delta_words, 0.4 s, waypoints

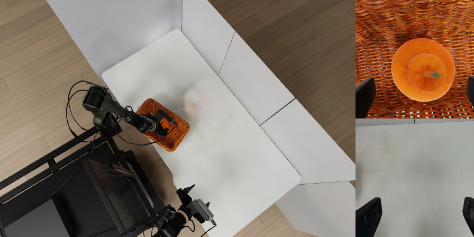R 93 1103 -26, 57 61 54, 63 9 -77, 91. L -108 1288 342, 22 94 25, 76 0 -65, 99. Camera 1376, 0 96 28, 100 0 0

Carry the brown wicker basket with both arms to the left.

R down 37 away 117 tipnear 5 ccw 6 tipleft 9 close 13 L left 26 up 63 away 17 tipnear 3 ccw 1 tipright 1 close 13
